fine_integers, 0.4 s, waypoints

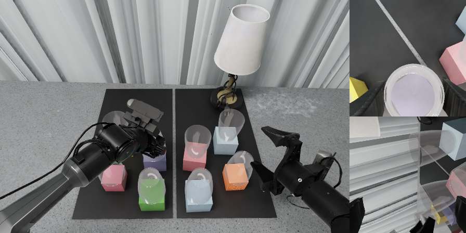R 262 -204 235, 87 39 -31, -36 5 -93, 99. L 344 72 153, 56 -31 -77, -50 -87 -2, 62. Camera -22 4 699, 63 1 -77, 1 -100 0
26171,-20382,23472,-15199,12079,-6476,9857,34358,7233,15308,27122,-7333,9943,6200

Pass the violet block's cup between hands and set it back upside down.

26176,-20397,23479,-15205,12071,-6485,9980,34374,7210,14875,27167,-7143,9876,5700
